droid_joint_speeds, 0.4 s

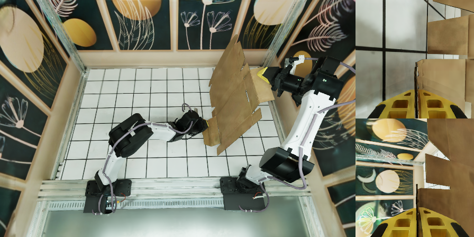R joints -31 83 103 -79 -71 20, 309 -308 420, 64 71 -27, -2 -34 -94, 1. L joints -55 123 67 21 5 -70, 296 -158 49, 39 -73 -56, 2 -61 80, 1. Camera -165 5 951, 49 -2 -87, -2 -100 1

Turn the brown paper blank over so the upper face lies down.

[-0.04, -0.01, -0.08, 0.02, -0.08, 0.00, 1.00, -0.11, 0.28, 0.40, -0.10, -0.07, -0.06, 1.00]
